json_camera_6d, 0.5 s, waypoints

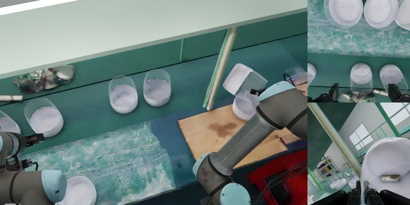R 495 -54 1258, -94 -26 21, 29 -33 90, 7. L -448 145 880, -17 14 98, -94 29 -20, 88. Camera 1239, 0 -57 -82
{"right": {"position": [0.495, -0.054, 1.258], "rotation": [0.166, -0.908, -0.384, 0.286, -0.328, 0.900], "gripper": 0.007}, "left": {"position": [-0.448, 0.145, 0.880], "rotation": [0.312, 0.947, -0.079, -0.935, 0.291, -0.200], "gripper": 0.088}}

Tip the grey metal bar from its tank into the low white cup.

{"right": {"position": [0.499, -0.061, 1.263], "rotation": [0.284, -0.847, -0.449, 0.211, -0.402, 0.891], "gripper": 0.000}, "left": {"position": [-0.448, 0.145, 0.880], "rotation": [0.312, 0.947, -0.079, -0.935, 0.291, -0.201], "gripper": 0.088}}
